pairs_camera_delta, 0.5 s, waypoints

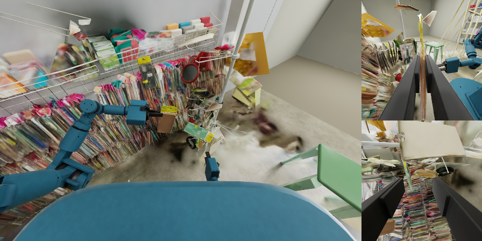R 167 228 783, -5 -55 83, 1 83 55, 43. L -108 -35 650, 97 7 21, 8 76 -64, 7. Base. Camera 1287, 0 -65 -76

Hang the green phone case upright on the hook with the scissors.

R: position x=-69 y=-76 z=+29 rotation rx=+6.8 ry=+6.8 rz=+6.0 grip=-1 | L: position x=+0 y=+0 z=+0 rotation rx=+0.0 ry=+0.0 rz=-0.1 grip=-7 | base forward=+0 left=+0 turn_left=+0.1
